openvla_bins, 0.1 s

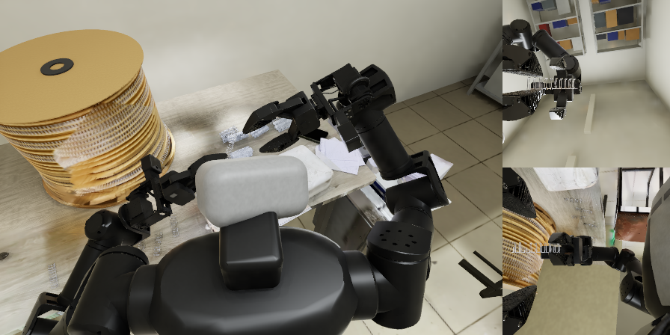R -5 -55 659, -86 46 21, -40 -37 -84, 92. L -63 -19 680, 85 -51 -13, -36 -37 -86, 17. Camera 849, -2 -65 -76

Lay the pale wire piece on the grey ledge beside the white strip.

128 128 128 128 128 128 255 129 127 126 128 130 128 2
